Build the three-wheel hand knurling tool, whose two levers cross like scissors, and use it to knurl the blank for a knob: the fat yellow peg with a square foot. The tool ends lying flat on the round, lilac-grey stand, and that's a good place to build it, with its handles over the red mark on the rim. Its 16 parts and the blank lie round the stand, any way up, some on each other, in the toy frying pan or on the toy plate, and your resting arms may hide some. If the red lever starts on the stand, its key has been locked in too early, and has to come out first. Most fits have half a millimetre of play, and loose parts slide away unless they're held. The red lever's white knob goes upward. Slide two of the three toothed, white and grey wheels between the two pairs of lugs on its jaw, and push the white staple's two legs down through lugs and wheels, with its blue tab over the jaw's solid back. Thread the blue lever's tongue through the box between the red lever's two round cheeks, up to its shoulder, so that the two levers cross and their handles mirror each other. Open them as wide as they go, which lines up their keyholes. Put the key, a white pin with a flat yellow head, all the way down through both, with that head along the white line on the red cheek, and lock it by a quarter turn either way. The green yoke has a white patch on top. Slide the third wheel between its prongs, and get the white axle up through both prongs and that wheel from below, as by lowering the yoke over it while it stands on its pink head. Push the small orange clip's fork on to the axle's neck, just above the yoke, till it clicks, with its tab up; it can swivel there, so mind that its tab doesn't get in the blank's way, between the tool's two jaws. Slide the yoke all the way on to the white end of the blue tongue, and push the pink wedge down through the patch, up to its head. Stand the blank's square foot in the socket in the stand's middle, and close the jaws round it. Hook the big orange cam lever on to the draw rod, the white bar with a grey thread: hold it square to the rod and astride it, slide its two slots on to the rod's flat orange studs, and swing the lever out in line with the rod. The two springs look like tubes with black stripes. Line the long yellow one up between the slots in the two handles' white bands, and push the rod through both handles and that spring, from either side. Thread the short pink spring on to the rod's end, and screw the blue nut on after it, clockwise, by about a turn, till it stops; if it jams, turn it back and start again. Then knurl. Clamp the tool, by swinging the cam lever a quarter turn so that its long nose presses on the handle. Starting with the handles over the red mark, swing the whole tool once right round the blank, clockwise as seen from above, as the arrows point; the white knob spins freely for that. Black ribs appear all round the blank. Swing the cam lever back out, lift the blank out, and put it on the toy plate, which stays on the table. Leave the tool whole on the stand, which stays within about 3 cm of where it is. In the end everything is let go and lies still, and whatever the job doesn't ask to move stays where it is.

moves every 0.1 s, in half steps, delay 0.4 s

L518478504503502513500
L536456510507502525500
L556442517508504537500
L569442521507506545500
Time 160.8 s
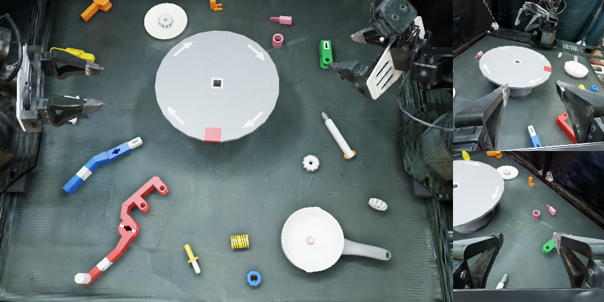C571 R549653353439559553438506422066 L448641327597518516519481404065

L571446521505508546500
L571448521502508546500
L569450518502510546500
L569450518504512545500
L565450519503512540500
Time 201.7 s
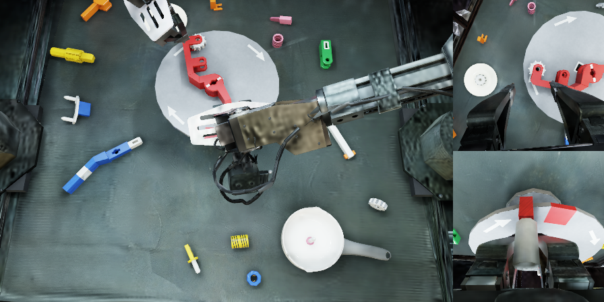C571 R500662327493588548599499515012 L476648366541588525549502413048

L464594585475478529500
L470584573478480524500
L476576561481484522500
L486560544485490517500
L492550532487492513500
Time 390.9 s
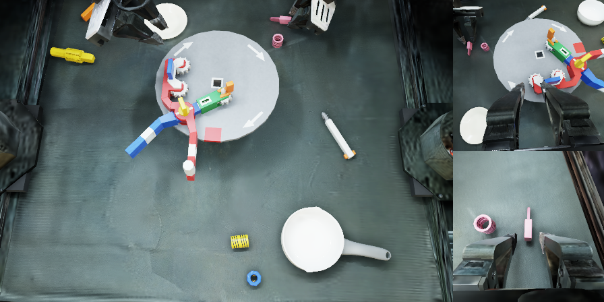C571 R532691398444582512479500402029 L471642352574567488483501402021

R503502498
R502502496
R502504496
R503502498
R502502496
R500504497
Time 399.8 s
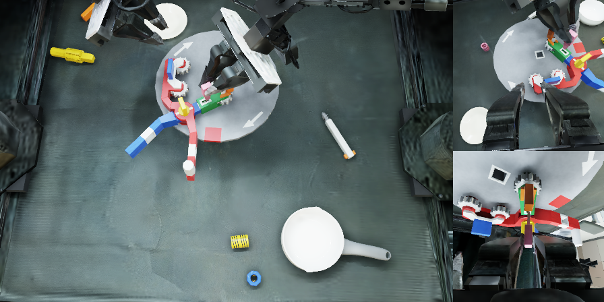C571 R487648330437570468454498589009 L471642352574567488483501402021

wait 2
R499504498499498498491
R499506496
R499508496500498497491
R500510497
R500512497499498496491
R500512500
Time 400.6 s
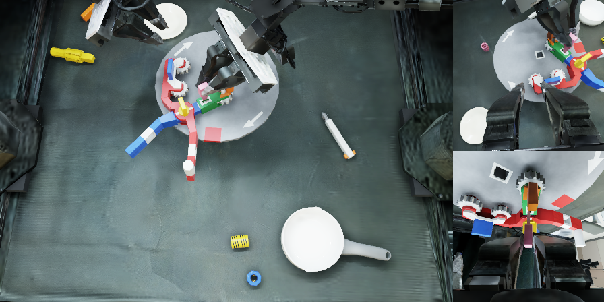C571 R486648330437571468453499589009 L471642352574567488483501402021

R502512499
R500510500
R500508500
R502506499
R502504499
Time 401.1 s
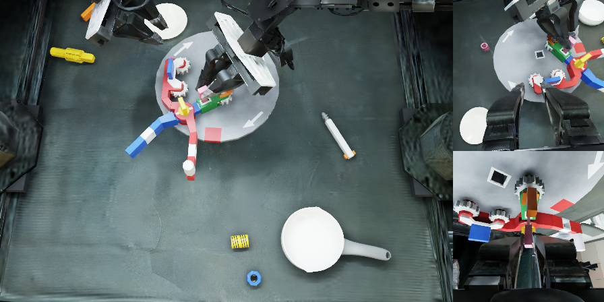C571 R485650329439572467453500588009 L471642352574567488483501402021

R503504498
R503504498
R503506498
R504504499
R503504500
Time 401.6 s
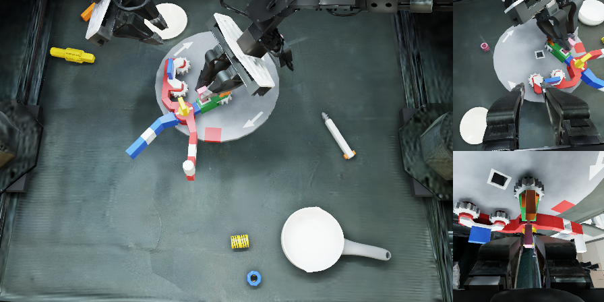C571 R485651330439572467453500588009 L471642352574567488483501402021

hold
hold
R502506499
R502512499
R502516499501498502491
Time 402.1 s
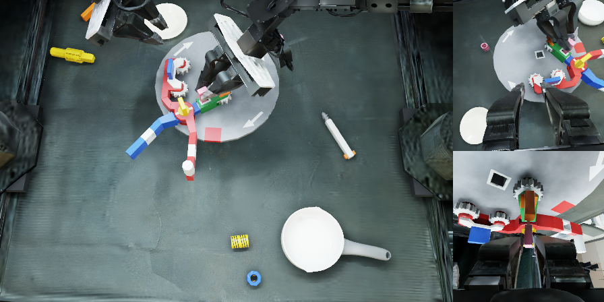C571 R485651329439572467453500588009 L471642352574567488483501402021

R501518502
R503516500500498503492
R502516503
R502512503
R501510504
R501508504
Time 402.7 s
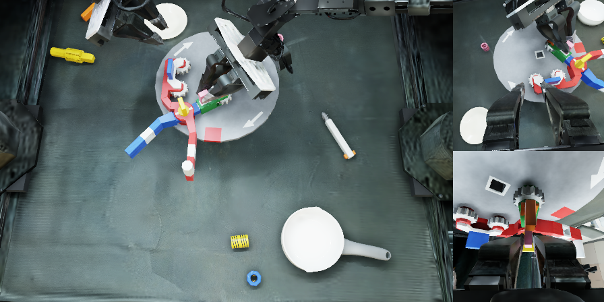C571 R486654329438571467451498587009 L471642352574567488483501402021

R501506504
R502508503
R502506503
R502506506
R501506502
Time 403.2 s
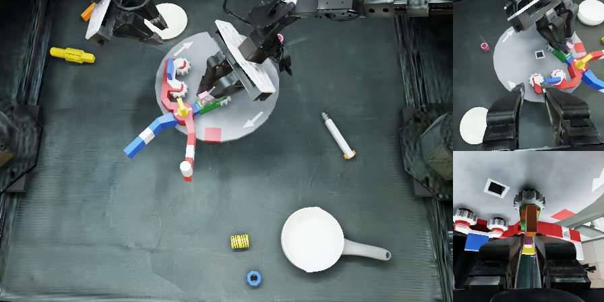C571 R485654329437570467451498587009 L471642352574567488483501402021

R501506502
R503506500
R501506502
R501506502
R502506503
R501502502 L478510504480480507500
R500500500 L458522507463462514500
R500500500500500500514 L437532516452448519513
R502504499502500499511 L424540523450440520513
R509486506500500500507 L417544526450438520508
R517462509 L417546526450436520500
R524446515 L415546524450436520500
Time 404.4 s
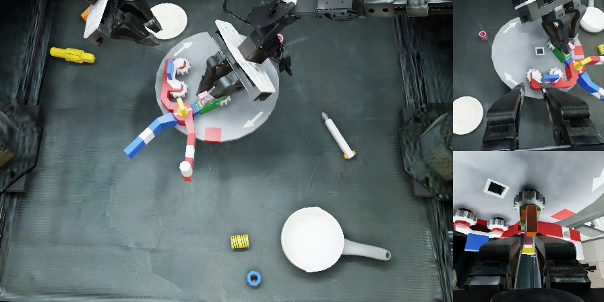C571 R485655329438571466451499587011 L466645353571569489503481402026

R527436522 L417546523452436519500
R522440519 L417546523453434518500
R519444515 L417546520453434518500
R535448503521490504500 L417548520452432516500
R555446496539482505500 L419548519452432516500
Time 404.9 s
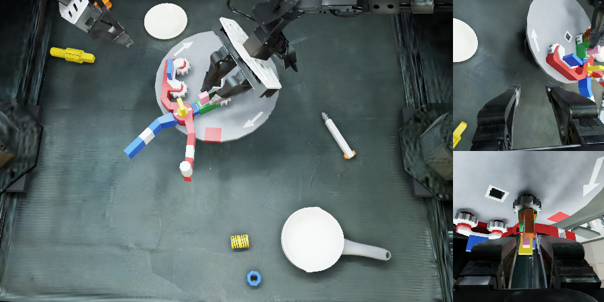C571 R489652331439572466450500587019 L449654360564577494553450431034

R591472484554468499519 L422546520453432514500
R615502470562460493519 L423546518453432514500
R629528464563452487511 L425546514451432512500
R628540467563450484500 L425546514451432512500
R628550473561446484500 L427546513451432512500
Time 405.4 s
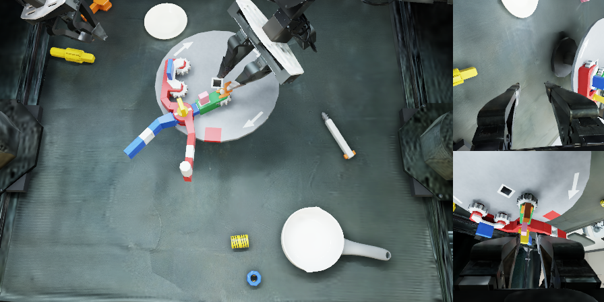C571 R500646332443578474443485580027 L432663366557582498582443490034

R625558472559442482500 L427544513450432510500
R619564477557438482500 L427544510450432510500
R614568478555434480500 L430542511449430509500
R603568484551432481500 L433542508450432508500
R595570485550428480500 L434540510450432508500
